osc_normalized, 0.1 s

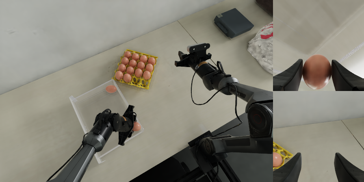R 403 -418 173, 88 -20 -42, -22 -98 -1, 48. L 231 -41 75, -6 -33 -94, 72 -67 19, 41. Camera 117 -13 755, 35 -17 -92, -46 -89 -1

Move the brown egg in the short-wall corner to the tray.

[0.000, 0.000, 0.000, 0.000, 0.000, 0.000, 0.04, 0.076, -0.046, 0.054, -0.049, -0.247, -0.133, 0.27]
